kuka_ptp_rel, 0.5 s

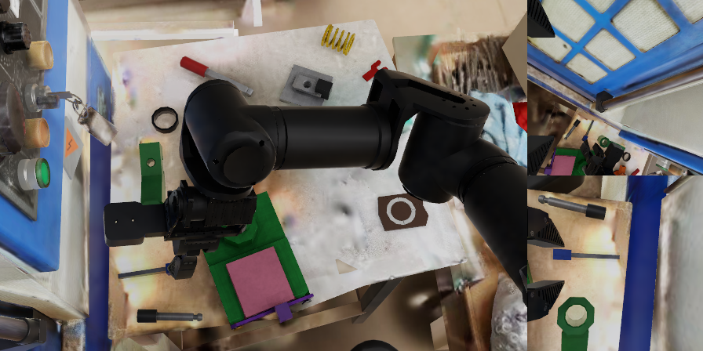R joints -57 -29 53 -97 -91 89 -32, 448 -53 65, 19 22 -96, 81 -58 3, 41. L joints 136 39 -172 -118 -164 69 48, 265 234 528, 54 -9 -84, -16 -99 0, 108. Camera 169 35 1039, 26 -26 -93, -71 -71 0

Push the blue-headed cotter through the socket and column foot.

R: PTP_REL {A1 -3.96, A2 -0.37, A3 6.66, A4 3.13, A5 -10.61, A6 -4.59, A7 -7.30}
R: GRIP(41.5)
